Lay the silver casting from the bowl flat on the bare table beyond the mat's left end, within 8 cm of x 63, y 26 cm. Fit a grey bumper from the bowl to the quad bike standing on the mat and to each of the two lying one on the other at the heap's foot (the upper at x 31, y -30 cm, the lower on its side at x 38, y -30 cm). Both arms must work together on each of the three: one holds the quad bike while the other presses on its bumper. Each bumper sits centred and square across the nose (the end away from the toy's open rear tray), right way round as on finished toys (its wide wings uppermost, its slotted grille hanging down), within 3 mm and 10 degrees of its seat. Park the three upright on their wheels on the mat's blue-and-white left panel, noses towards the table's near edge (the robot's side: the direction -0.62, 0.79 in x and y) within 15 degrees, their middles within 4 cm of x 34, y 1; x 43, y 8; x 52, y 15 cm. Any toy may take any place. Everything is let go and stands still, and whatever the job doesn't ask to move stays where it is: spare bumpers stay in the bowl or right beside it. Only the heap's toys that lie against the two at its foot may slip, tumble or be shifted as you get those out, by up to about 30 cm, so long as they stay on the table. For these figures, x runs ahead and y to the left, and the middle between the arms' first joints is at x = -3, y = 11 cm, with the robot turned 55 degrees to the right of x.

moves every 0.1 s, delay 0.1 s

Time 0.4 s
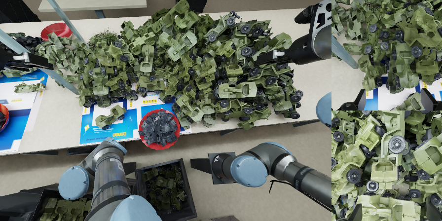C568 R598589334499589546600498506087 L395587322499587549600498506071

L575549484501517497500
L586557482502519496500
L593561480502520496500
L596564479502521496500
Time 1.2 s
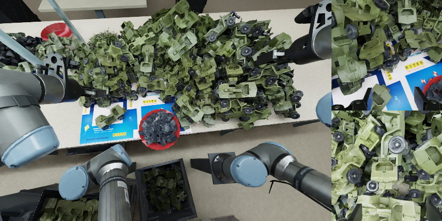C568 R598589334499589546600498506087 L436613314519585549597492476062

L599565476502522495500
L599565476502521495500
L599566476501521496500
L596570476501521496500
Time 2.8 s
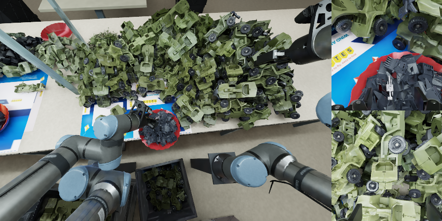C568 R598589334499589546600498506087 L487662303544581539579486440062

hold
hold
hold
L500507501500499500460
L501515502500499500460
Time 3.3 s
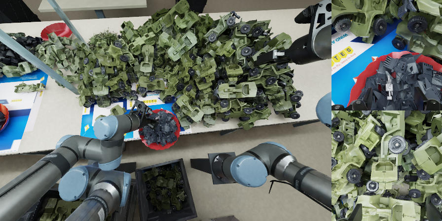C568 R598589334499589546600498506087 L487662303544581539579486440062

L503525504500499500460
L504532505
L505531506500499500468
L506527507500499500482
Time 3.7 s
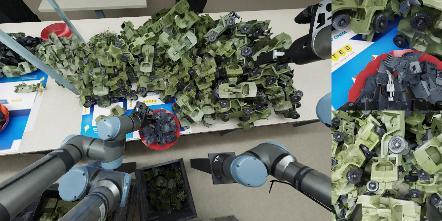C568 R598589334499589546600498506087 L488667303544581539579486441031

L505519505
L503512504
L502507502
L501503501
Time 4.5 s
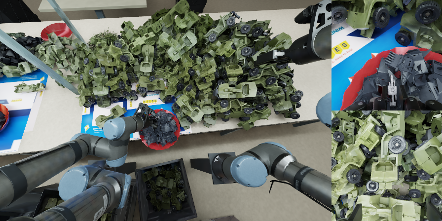C568 R598589334499589546600498506087 L489673305543581539580486441021

hold
L500501502
L501503503
L502504504
L503505504
L503505504
L504505504
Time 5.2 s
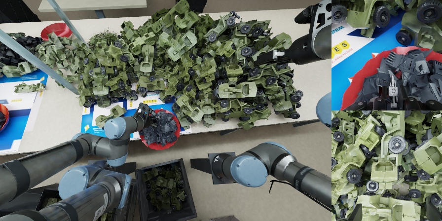C568 R598589334499589546600498506087 L490674305543581539580486441021

L504506504
L504506504
L503504503
L502503502
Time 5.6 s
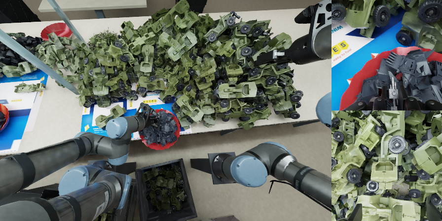C568 R598589334499589546600498506087 L490675306543581539580486441021

L501501502
hold
L500500501501500500479
L500500501501500500479
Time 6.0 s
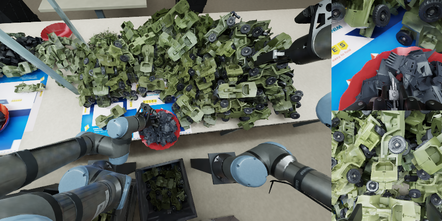C568 R598589334499589546600498506087 L491676306543581539580486441021

L500500501501500500479
hold
L500500499500500500486
L500500499500500500486
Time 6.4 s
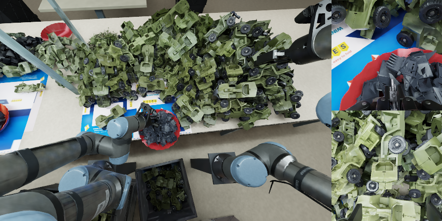C568 R598589334499589546600498506087 L491676307543581540580486441013

L500500499499500500486
L500496499
L500491499
L500479500
L500468502
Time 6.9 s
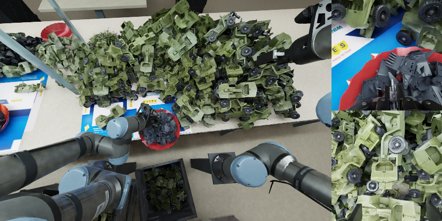C568 R598589334499589546600498506087 L491675306543581539580486441013

L484455504501505499490
L468444507502510499490
L446436509503516498490
L431434511503520497490
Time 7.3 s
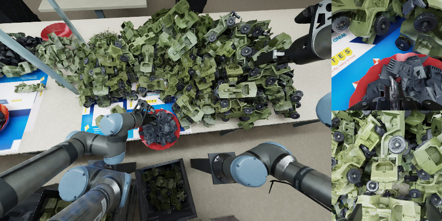C568 R598589334499589546600498506087 L487666307545581538578486439013

L440446508503517497490
L428451504503518497490
L417454500503520496490
L404462495503520496490
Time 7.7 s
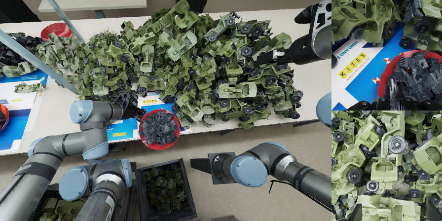C568 R598589334499589546600498506087 L472653309551580531567486427013

L394468490504521496490
L386476484504521495490
L379482479504521495490
L374487476504520495490
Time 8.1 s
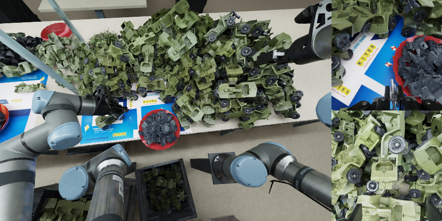C568 R598589334499589546600498506087 L449647308557579524555485418013

L371491473504520495490
L372495472503518496490
L375498473503516496490
L378501474502513497490
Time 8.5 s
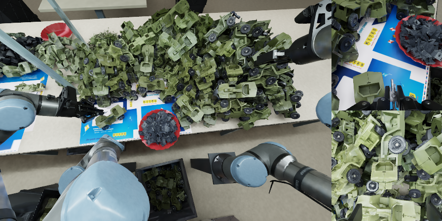C568 R598589334499589546600498506087 L419645302562577516541486410013

L379504475502510498490
L379508475501507499490
L379510476501504499490
L381518476
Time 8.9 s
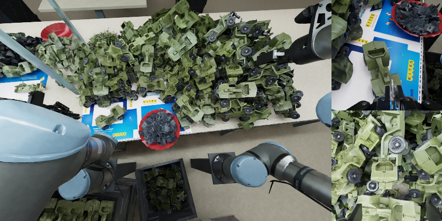C568 R598589334499589546600498506087 L390646296565575511532486406013

L382525477
L393544480
L403561482
L425577487
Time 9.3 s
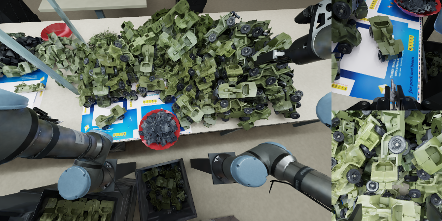C568 R598589334499589546600498506087 L363652291566575511531487406013

L442588490
L462585494
L477578496
L489562498
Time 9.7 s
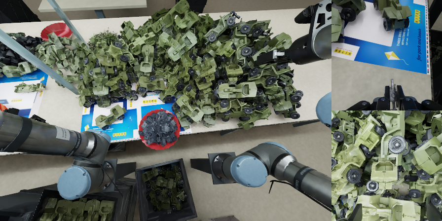C568 R598589334499589546600498506087 L347671288566575511531487406013

L494547499
L497534499
L498525499
L499516499
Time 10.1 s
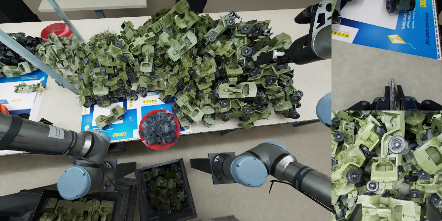C568 R598589334499589546600498506087 L345684288566575511531487406013

L499510499
L500506500500500500516
L500503500500500500516
L500502500500500500516
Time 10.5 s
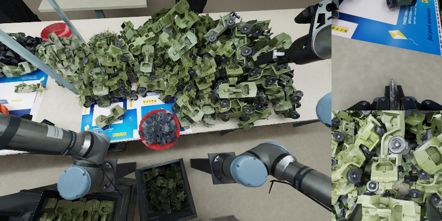C568 R598589334499589546600498506087 L345687288566575511531487406013

L500501500500500500516
L500501500500500500514
hold
hold
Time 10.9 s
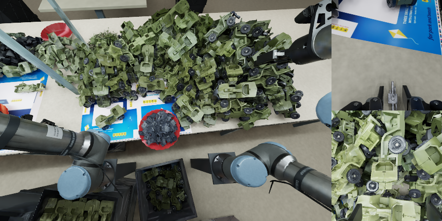C568 R598589334499589546600498506087 L345687288566575511531487406029

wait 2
L500492500
L500485500
L503468501499496502487
L505453503498492504487
L512431506496483508487
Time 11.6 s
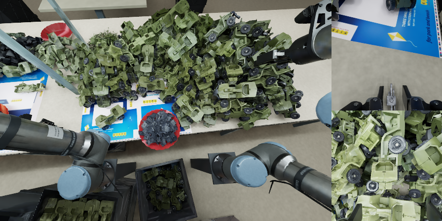C568 R598589334499589546600498506087 L345684288565575511531486406029

L520414509494475512490
L537407512491466514495
L551405515489461515500
L572420517488458514500
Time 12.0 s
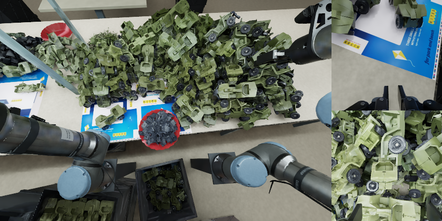C568 R598589334499589546600498506087 L350665290556581518549485414016

L589434519488456513500
L603454520488457511500
L612470520488459509500
L617481519489460507500
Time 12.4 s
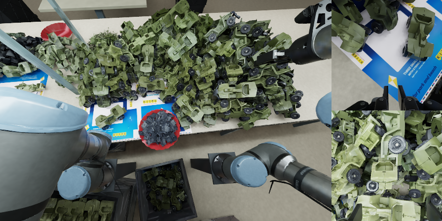C568 R598589334499589546600498506087 L369648295538589526578484439017

L620488518490462506500
L621492515490463504500
L622494512491464503500
L622498506492465501500
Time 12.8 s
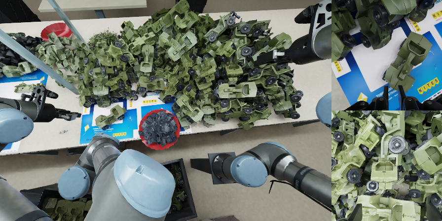C568 R598589334499589546600498506087 L398644300525593527594484469017

L624500501494467499500
L627503495495468496500
L631506491497469494500
L636508487498469492500
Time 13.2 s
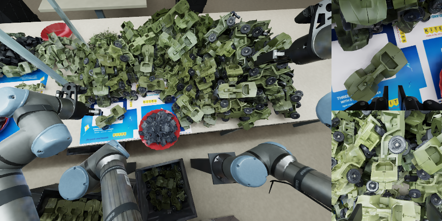C568 R598589334499589546600498506087 L424644301518595526598483494017

L640509484498469491500
L644510482498468490500
L648511481498467489500
L653512480498467489500
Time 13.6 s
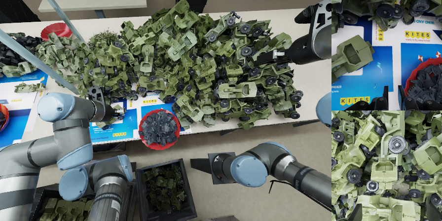C568 R598589334499589546600498506087 L449645300516595528597479515017

L657513479498466488500
L661513478499465488500
L664513478499465488500
L647525479499469489500
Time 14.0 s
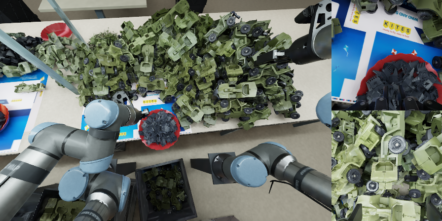C568 R598589334499589546600498506087 L477648298516594529590474536017

L629537480500473490500
L596541483500480493500
L561540488500488495500
L533529492500493497500
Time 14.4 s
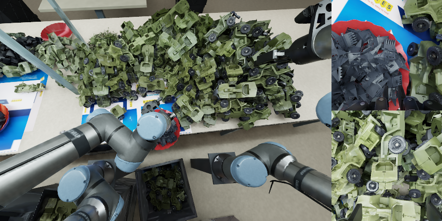C568 R598589334499589546600498506087 L507655294516593532577468555017

L516518496500497498500
L508509498
L503505499
L501502500
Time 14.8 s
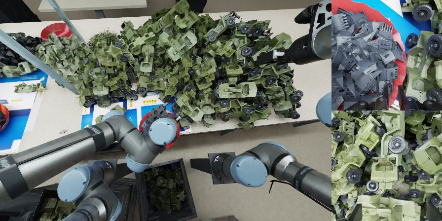C568 R598589334499589546600498506087 L513660293517593533574466558017

hold
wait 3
L502504502500499503500
L503509504500498505500
L507520509500497511500
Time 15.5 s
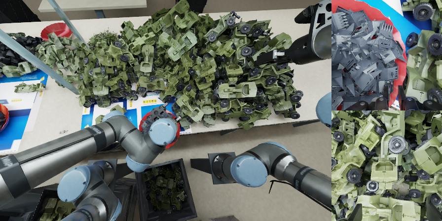C568 R598589334499589546600498506087 L513661293516593533574467558017

L511529514500495516500
L511532516500495516500
L510532515500496515500
L507528513501497511500
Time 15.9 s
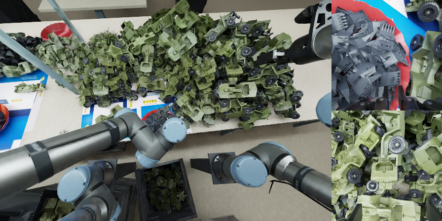C568 R598589334499589546600498506087 L515667296505594533575475561017

L504525511501498507500
L502521509501499504500
L501518508
L501512506
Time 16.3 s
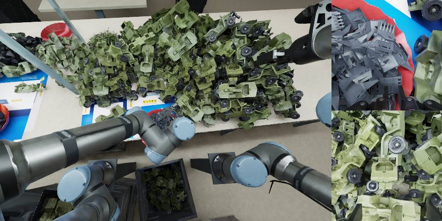C568 R598589334499589546600498506087 L516674298497594533576480562017

L501508504
L500505503500500500483
L500503502500500500483
L499501501500500500483
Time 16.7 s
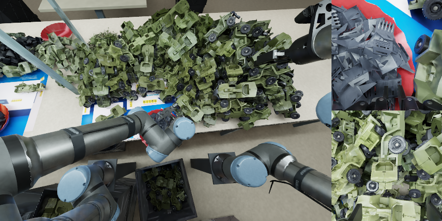C568 R598589334499589546600498506087 L516676299497594534576480562017

hold
L500500500500500500492
hold
hold
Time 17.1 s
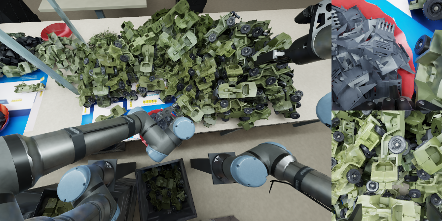C568 R598589334499589546600498506087 L516676299497594533576480562002

L500494499
L500489498
L500479498
L501470498
R493501498498502503464 L501451497
R486503495496504506464 L501435497
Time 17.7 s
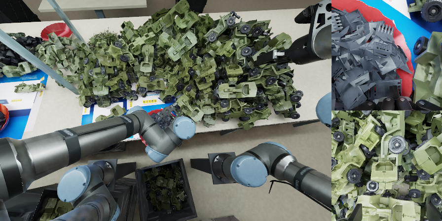C568 R598589334499589546600498506087 L516673299497594533576481562002

R466507488490509514464 L491419496490492497498
R448511483485513522490 L482408495481485494498
R425516475478519531476 L468417495468475490498
R408519469472524539491 L458429495459467487498
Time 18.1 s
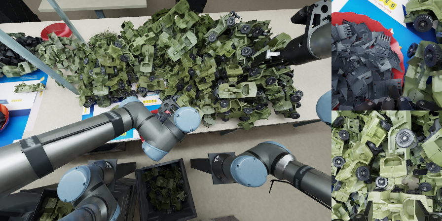C568 R591591332492591541600509500056 L514656298497596526572484567002

R395521464468528544500 L450442495452461485498
R388522461466530547500 L447452495448458484498
R384523460464531548500 L447457496446456484498
R382522460464531549500 L447459497446456483498
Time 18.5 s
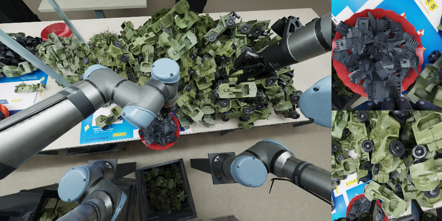C568 R567596324466591523588539473051 L503642297506599489548507587002

R382522460463531550500 L448460498445455483498
R382521459463530550500 L448461499445455483498
R384521459464530550500 L448461500445455483498
R412515466472522538500 L461469501459466487498
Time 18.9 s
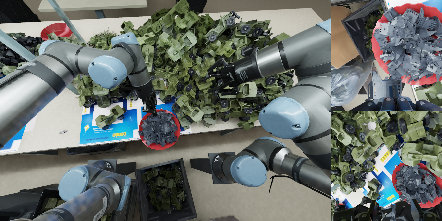C568 R538602315435575511555556438051 L489633296530583452518544588002

R416516467473521537500 L461469502459466487498
R437511473479516528500 L473477503471476491498
R432513473478517530500 L468476503466472490498
R446510478482514525500 L476482502475479492498
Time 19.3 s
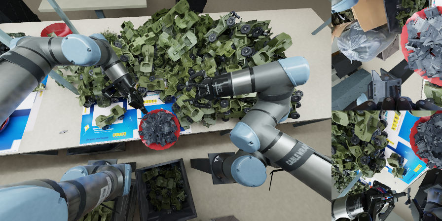C568 R517606308417555510524553419051 L480626296553559439502571570002

R436512477480517529500 L469478502468474490498
R448509480483514524500 L476484501475480492498
R436511477480517529500 L469479502468475490498
R449508480483514524500 L476484502476481493498
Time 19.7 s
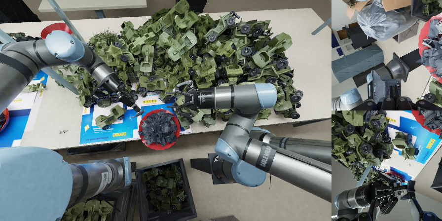C568 R503609303408537515502542409051 L473622296569540440495586551002

R437510477479517529500 L469480502469475491498
R450508481482514524500 L477484502476481493498
R444509479481516527500 L474482502473479492498
R440511478479517529500 L471481502470477491498
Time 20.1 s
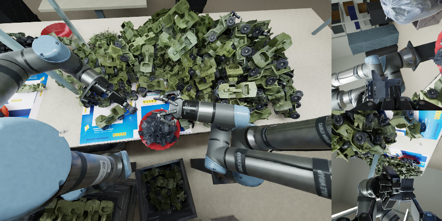C568 R488611298405520523482526405051 L467617297582521447494596529002

R446510480482515526500 L474483502473479492498
R454510483484513522500 L477485502477482493498
R469507487489509515500 L485490502484488495498
R482505492493505509500 L491494501490493497498
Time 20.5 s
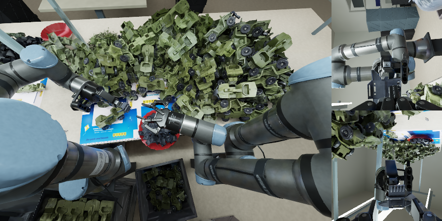C568 R475613294406504534467507406051 L460613297591505459498600507002

R490503495496503505500 L495496500494496498498
R495501498498501503500 L498498500497498499498
R498500499
hold
